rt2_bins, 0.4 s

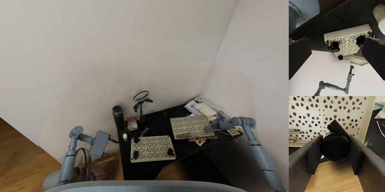R 526 -551 156, 44 -4 -90, 11 -99 10, 40. L 379 234 123, 5 -71 -71, 98 -9 15, 87. Base. Camera 22 0 875, 82 1 -57, 1 -100 -1

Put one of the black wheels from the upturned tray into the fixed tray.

0 147 100 98 127 126 127 255 128 128 128 128 128 128 2 128 128 128
